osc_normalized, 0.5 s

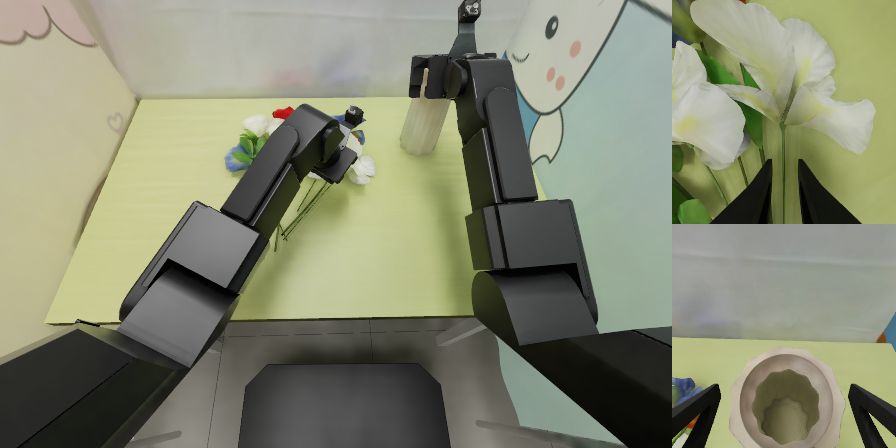R 755 -181 190, 87 4 -50, 5 -100 0, 99. L 618 24 53, 24 -19 -95, -62 -78 0, 19. Base. Camera 218 25 547, 49 -1 -87, -1 -100 0

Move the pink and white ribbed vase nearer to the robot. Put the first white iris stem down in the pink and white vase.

[0.000, 0.000, 0.000, 0.000, 0.000, 0.000, 0.53, 0.042, 0.035, -0.134, 0.036, 0.045, 0.015, 0.61, 0.000, 0.000, 0.000]
